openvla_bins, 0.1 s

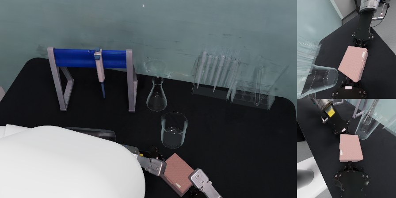R 148 304 979, -40 -11 91, 76 -60 26, 0. L 50 219 1041, 72 26 64, -26 96 -9, 0. Camera 983, 0 -61 -79

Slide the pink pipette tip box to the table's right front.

128 128 128 128 128 128 0 128 128 128 128 128 129 0
